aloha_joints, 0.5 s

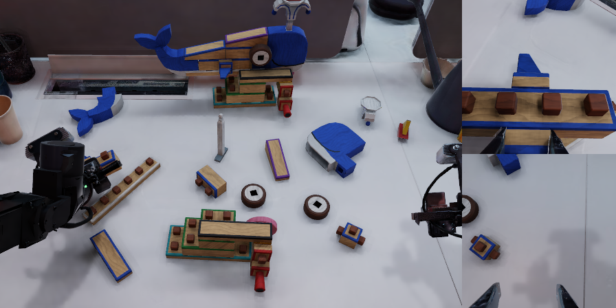R joints -10 75 61 -41 -10 -12, 345 -330 169, 56 8 -82, 10 -99 -3, 40. L joints -9 97 55 2 -16 -33, 456 277 92, 75 15 -65, 40 -88 26, 31. Camera 6 2 707, 64 0 -77, 1 -100 1
[-0.154, 1.689, 0.959, 0.043, -0.284, -0.572, 0.35, -0.181, 1.305, 1.070, -0.721, -0.179, -0.206, 0.45]

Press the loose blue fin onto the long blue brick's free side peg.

[-0.166, 1.865, 0.973, 0.257, -0.547, -0.453, 0.21, -0.184, 1.291, 1.044, -0.698, -0.153, -0.227, 0.44]
